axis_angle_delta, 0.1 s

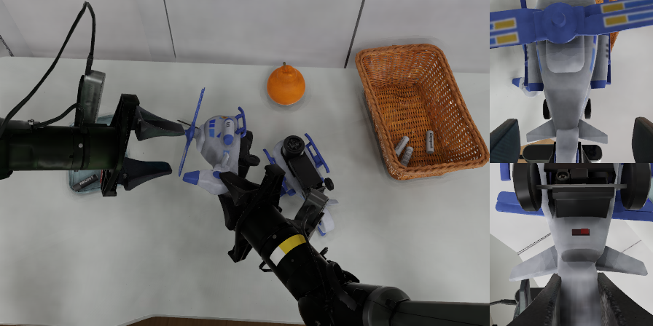R 284 46 208, 75 64 -19, -45 28 -85, 16. L 323 134 230, 31 -83 -47, 44 -31 84, 66. Camera 16 0 761, 48 4 -88, 7 -100 0

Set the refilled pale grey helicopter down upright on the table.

right position: 0.1 0.3 1.1; rotation: 0.61 -0.80 0.04 2.7; gripper: 0.0
left position: 0.0 0.0 0.0; rotation: -0.51 -0.86 -0.05 0.1; gripper: 6.6
